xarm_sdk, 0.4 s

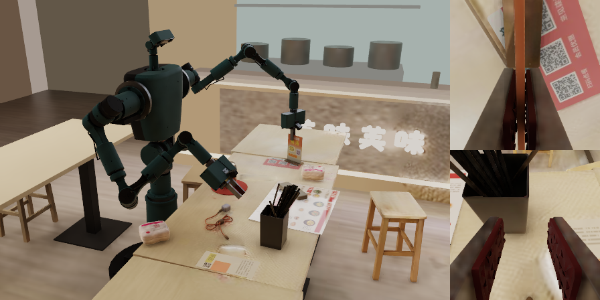R 522 -355 198, 76 -3 -65, -5 -100 0, 24. L 538 507 140, 3 -1 -100, -49 -87 0, 3. Camera 951 -1672 868, -32 88 -34, 94 35 0
right.set_servo_cartesian([522.0, -354.7, 197.8, -179.6, -49.8, -3.2])
right.set_gripper_position(241)
left.set_servo_cartesian([538.2, 506.5, 139.9, -179.9, -1.9, -29.1])
left.set_gripper_position(29)

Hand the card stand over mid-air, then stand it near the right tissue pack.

right.set_servo_cartesian([496.1, -299.5, 194.3, -176.4, -53.5, 5.0])
right.set_gripper_position(498)
left.set_servo_cartesian([524.8, 498.8, 205.1, -180.2, -2.0, -29.4])
left.set_gripper_position(0)
